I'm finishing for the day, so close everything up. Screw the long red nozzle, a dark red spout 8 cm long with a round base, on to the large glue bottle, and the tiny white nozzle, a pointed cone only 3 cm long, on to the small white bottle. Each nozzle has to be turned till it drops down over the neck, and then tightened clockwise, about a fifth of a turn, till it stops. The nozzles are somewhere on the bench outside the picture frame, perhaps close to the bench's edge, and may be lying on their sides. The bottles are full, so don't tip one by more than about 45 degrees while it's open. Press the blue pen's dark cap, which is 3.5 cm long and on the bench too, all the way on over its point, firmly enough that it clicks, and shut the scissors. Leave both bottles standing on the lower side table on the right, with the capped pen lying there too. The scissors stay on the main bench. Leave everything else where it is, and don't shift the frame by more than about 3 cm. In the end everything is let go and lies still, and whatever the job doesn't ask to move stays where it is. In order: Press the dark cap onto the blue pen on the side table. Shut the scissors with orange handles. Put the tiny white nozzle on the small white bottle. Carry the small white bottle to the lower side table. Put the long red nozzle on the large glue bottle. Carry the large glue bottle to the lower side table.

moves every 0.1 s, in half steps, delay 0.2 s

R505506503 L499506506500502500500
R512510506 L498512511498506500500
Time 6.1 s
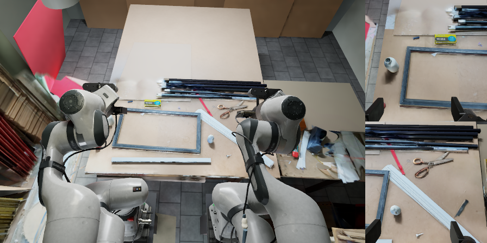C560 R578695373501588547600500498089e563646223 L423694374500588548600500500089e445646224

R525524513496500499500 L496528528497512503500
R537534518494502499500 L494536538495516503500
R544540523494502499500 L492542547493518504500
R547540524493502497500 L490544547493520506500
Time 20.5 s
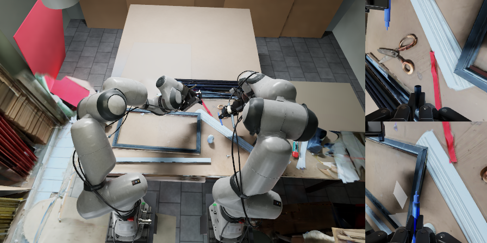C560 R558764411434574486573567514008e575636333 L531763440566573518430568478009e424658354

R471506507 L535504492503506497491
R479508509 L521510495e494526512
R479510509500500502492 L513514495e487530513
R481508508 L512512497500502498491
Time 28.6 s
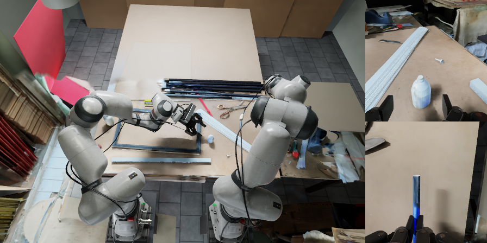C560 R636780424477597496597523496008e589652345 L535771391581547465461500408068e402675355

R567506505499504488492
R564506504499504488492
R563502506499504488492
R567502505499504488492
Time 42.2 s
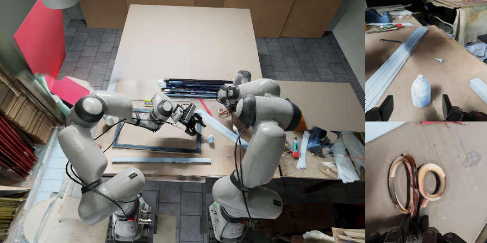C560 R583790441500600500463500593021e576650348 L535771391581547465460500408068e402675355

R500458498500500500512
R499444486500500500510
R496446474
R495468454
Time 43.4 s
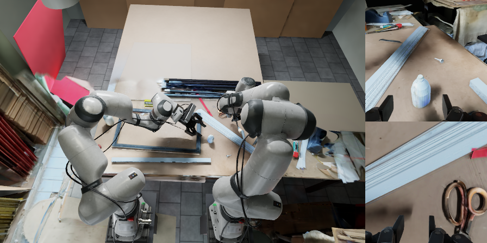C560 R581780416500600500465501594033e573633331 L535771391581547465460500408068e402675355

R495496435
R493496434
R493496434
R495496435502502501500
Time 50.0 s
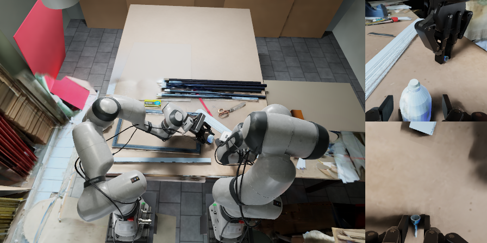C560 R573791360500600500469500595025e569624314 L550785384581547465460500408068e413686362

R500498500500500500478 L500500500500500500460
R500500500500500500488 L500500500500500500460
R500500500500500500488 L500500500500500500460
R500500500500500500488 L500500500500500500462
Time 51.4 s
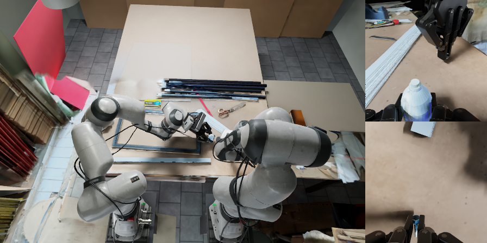C560 R573783360501600498471502596012e566621305 L551780385581547465461500408037e411684361

R486478518475522491490 L461450511500486500490
R486482520473522490490 L450460516500480500490
R484484518473522490490 L441468518500476500490
R484484518473522490490 L439470518500476500490
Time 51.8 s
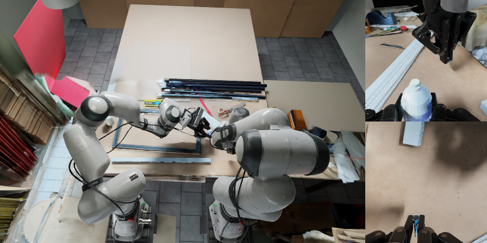C560 R570777363505598481486519597012e562620302 L544770388584547474470500405037e404677356

R484482520473524490490 L437470521500476500490
R486482520473524490490 L439470518500476502490
R486482520473522490490 L444474517500478502490
R486480518473522490490 L450476516500480500490
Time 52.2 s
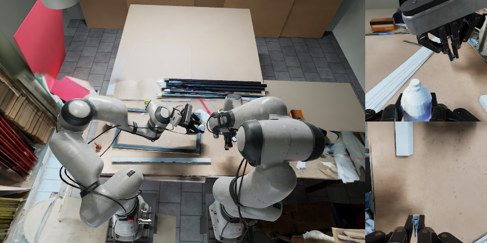C560 R567774366507592461505538592012e565623311 L531764393588547490488500401037e392673348

R484480518473522490490 L465484510500486500490
R484482520473524490490 L479490505500490500490
R484482520473524490490 L494496501
R484482520473524492490
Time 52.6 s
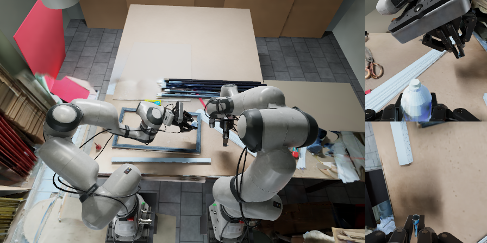C560 R564770369505582443524554581012e568628323 L523760396588547500499501400037e385671341

R482480519473524492490
R482480521473524492490
R484480520473522490490
R482480521473522490490
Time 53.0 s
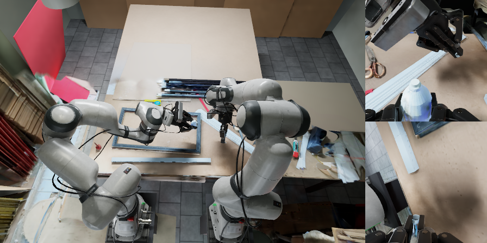C560 R560766372499570428541566563012e570636335 L523760396588547500500500400037e385671341

R482480521473524490490
R482480521473524492490
R484480520473524492490
R482480521473524490490
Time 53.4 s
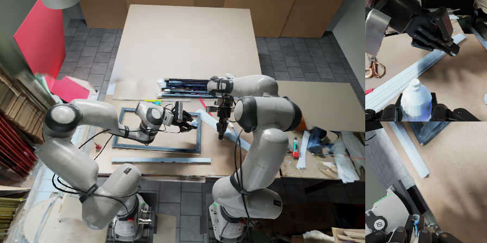C560 R557762376489555417555573541012e572646345 L523760396588547500500500400037e385671341

R483480523473522490490
R483480523473522492490
R482480521473524492490
R484480520473524490490
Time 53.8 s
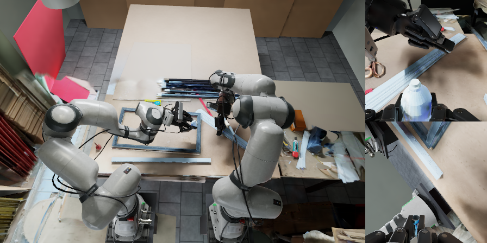C560 R553758379478539410565574516012e574656353 L523760396588547500500500400037e385670341

R485480522473524490490
R483480523473524492490
R483480523475524491490
R482480521475524489490
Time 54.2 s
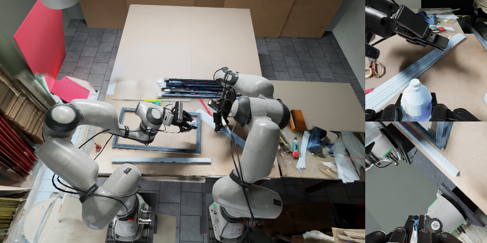C560 R550754383464523410571570489012e576666357 L523760396588547500500500400037e385670341

R480480521473524490490
R482480521473524492490
R485482522473524492490
R484480520473524490490
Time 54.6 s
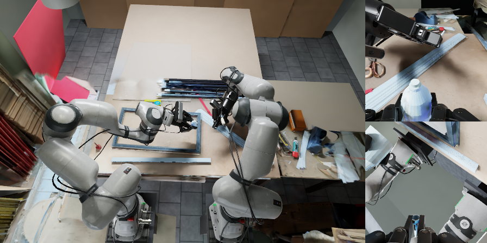C560 R546750387449509414571560464012e579672360 L523760396588547500500500400037e385670341

R482480521473524492490
R482482521475524491490
R482480519473524490490
R482480519473524490490
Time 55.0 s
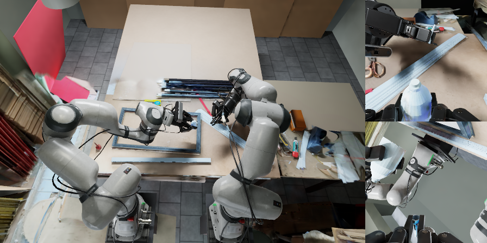C560 R543746391435497424567546442012e582674360 L523760396588547500500500400037e385670341

R480480519475524491490
R480482519475524491490
R482480519473524490490
R482482519473524490490
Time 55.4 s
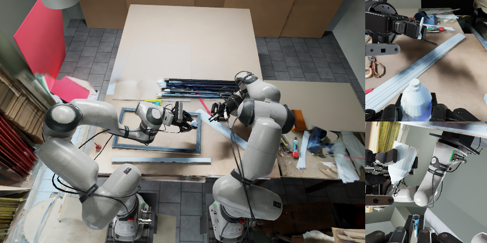C560 R539742395423489438558529424012e584671358 L523760396588547500500500400037e385670341

R482482519475524489490
R480482519475524489490
R472486511478522493490
R466494504482518494490
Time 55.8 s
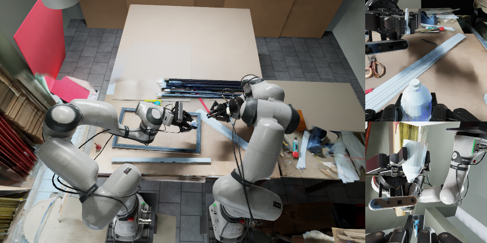C560 R536739399412485454545509411012e585665355 L523760396588547500500500400037e385670341

R457508493491510496490
R457512490
R462512488498500499490
R482506494
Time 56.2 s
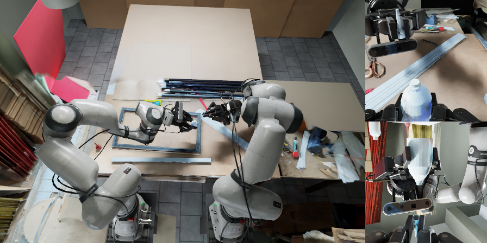C560 R528739399409484463537501407012e583660353 L523760396588547500500500400037e385670341

R488502494
R487504495
R480508492
R480508494
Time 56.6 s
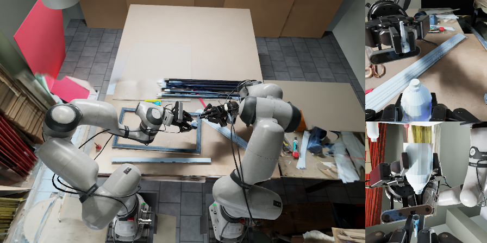C560 R525740397408484463537500407012e581659353 L523760396588547500500500400037e385670341

R487504497
R491502498
R489504496
R487506495
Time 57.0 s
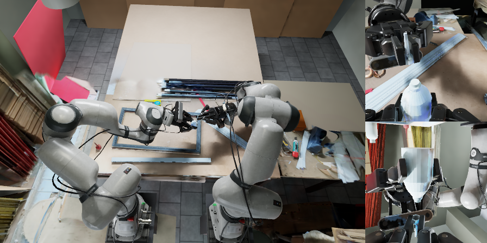C560 R522742396408484463537500407012e580659353 L523760396588547500500500400037e385670341

R489504496
R496502499
hold
hold
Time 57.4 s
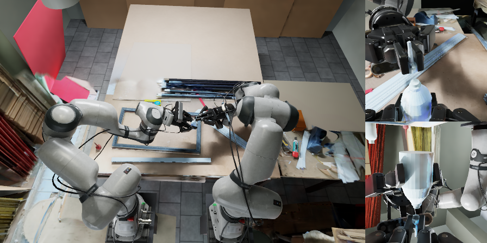C560 R520743396408484463537500407012e579659353 L523760396588547500500500400037e385670341

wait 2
R496502499
R491504498
R488508494
R488508494
R493508497
R498508500
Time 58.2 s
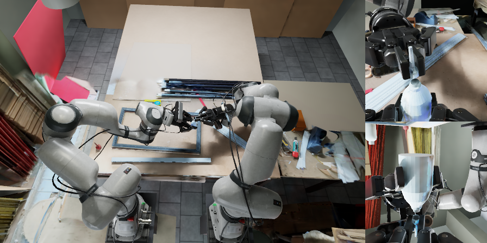C560 R518744395408484463537499407012e579659354 L523760396588547500500500400037e385670341

R498508500
R500510500
R500510500
R500510500
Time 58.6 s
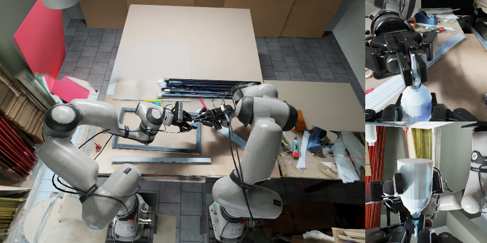C560 R518745395408484464537499407012e579660354 L523760396588547500500500400037e385670341

R500510500
R500508500
R500510500
R500514500
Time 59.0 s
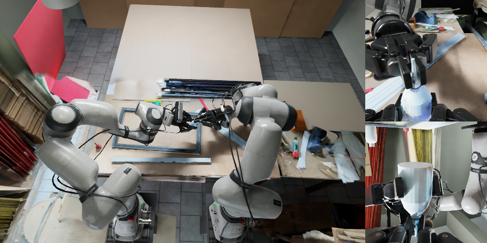C560 R518746395408484464537499407012e579661355 L523760396588547500500500400037e385670341

R500514500
R500500500
R500500500500500500490
hold
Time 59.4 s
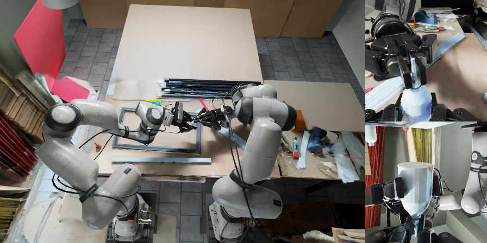C560 R518746395408483463537500407012e579661355 L523760396588547500500500400037e385670341

R498506499
R498506499
R498504500
R500504500
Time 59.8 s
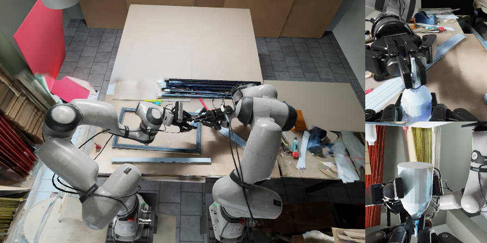C560 R518746395409482464537500407012e579661355 L523760396588547500500500400037e385670341

R500504500
R500504500
R502504500
R504504501
R504504501
R506504501
R506506501
R504506501
R500500500
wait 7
R502500500500500500514
R502500500501500498509
R500500500506500488517
R500498498508500482508
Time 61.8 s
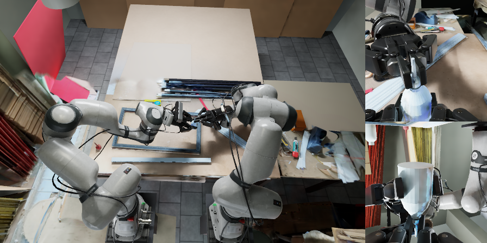C560 R518746395408483464537500407020e579660354 L523760396588547500500500400037e385670341

R499496496512500473508
R499494496516500470500
R497492497517500467500 L498506499
R497490497517498467500 L498506499
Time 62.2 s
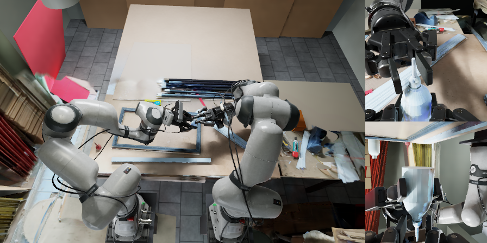C560 R519747395407503463537501407029e575651349 L523759396588547500500500400037e385670341

R497494495519498469500
R499496496520498471500
R499494494520498471500
R499494496520496471500
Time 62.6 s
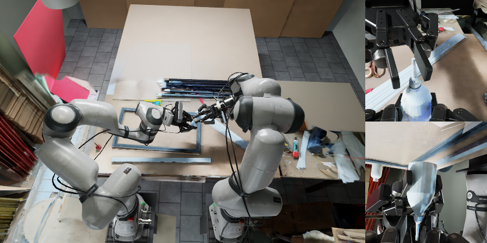C560 R518746395412531465539506408029e569639338 L523760396588547500500500400037e385670341

R497494497522494472500
R499496496522494472500
R501498494522492472500
R499496494524490472500
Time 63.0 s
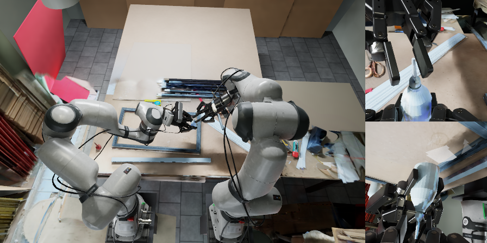C560 R518746395422555469544512411029e564630326 L523760396588547500500500400037e385670341

R497496497522490472500
R499498496522490472500
R501500496521488475500
R501500496521486475500
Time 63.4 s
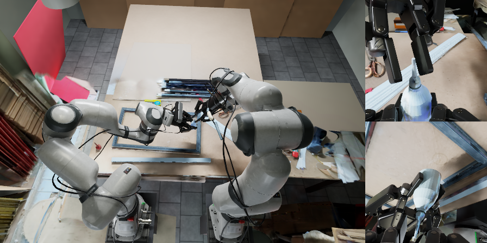C560 R519746395438575475554518418029e561624315 L523760396588547500500500400037e385670341

R501500496520484473500
R501502496520484473500
R501500496519484475500
R503502495517482476500
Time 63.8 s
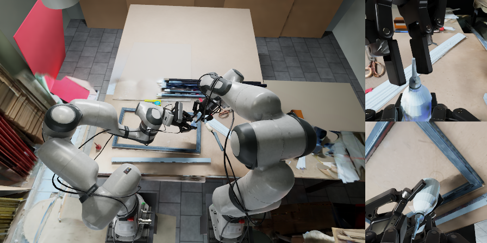C560 R519746396457589483568519429029e559622307 L523760396588547500500500400037e385670341

R503502497516480474500
R501500498516480474500
R501500496515480474500
R505502497513480475500
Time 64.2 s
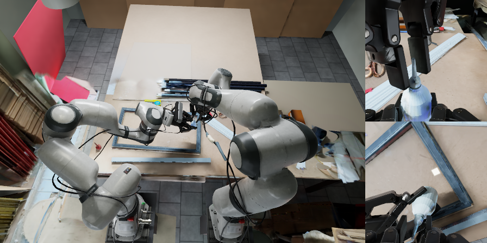C560 R519747396477597491581514442029e558620302 L523760396588547500500500400037e385670341

R505502497511480475500
R503502497511482477500
R505500497509488484500
R503500497504492489500
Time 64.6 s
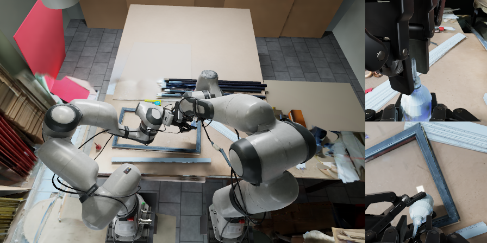C560 R519747396495600498590503457029e557620300 L523760396588547500500500400037e385670341

R506500499501456496500
R502498500500420498500
R501498498498410500500
R503500497498408500500
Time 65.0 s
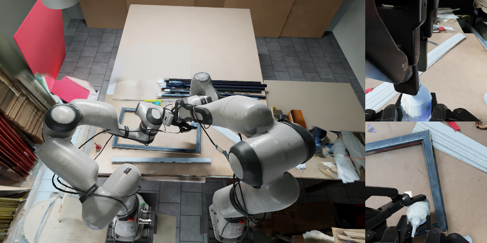C560 R519747396500600501600500490029e556620299 L523760396588547500500500400037e385670341

R503500497498408500500
R503500497498410500500
R503500497498410500500
R501500498498410499500
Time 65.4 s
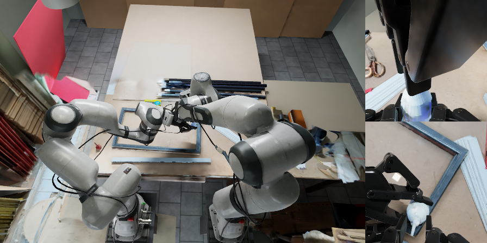C560 R520747396500600501581499558029e556620299 L523760396588547500500500400037e385670341

R504500499498408499500
R504500499498408500500
R504498499498410500500
R501498498498410500500
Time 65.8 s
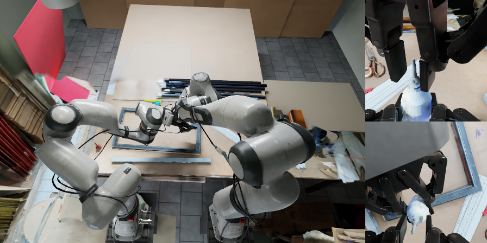C560 R520748396501600501523499597029e556620299 L523760396588547500500500400037e385670341

R499498496498410500500
R503498497498410500500
R506498499498408500500
R503500497498410500500
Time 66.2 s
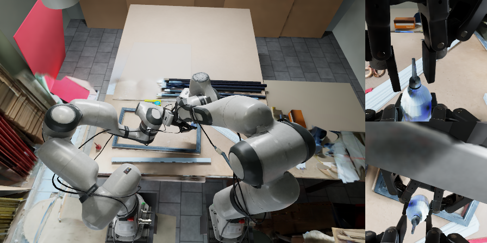C560 R519747396500600501454500589029e556620299 L523760396588547500500500400037e385670341

R503500497498410500500
R503500497498410500500
R503498497500450500500
R503498497500490502500
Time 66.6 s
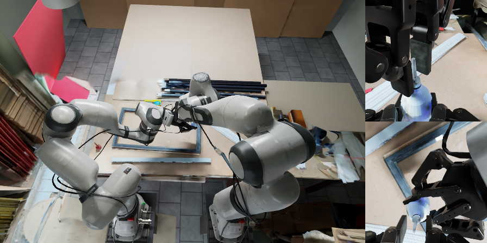C560 R520748396501600500407500537029e557620299 L523760396588547500500500400037e385670341

R501498496
R501500496
hold
hold
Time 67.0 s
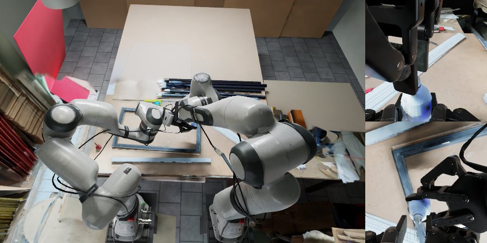C560 R520748396500600501406500533029e557620299 L523760396588547500500500400037e385670341

R499502496
R497506495
R497504497
hold
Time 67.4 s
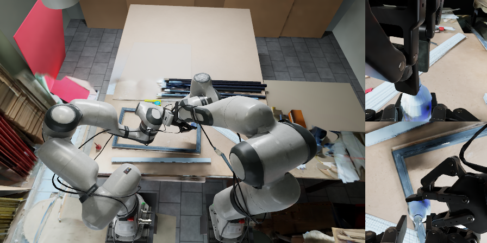C560 R520748395500600501406500533029e557620299 L523760396588547500500500400037e385670341

R499500502500502500471
R499500502500502500471
R500502500500500500475
R500502500500500498485
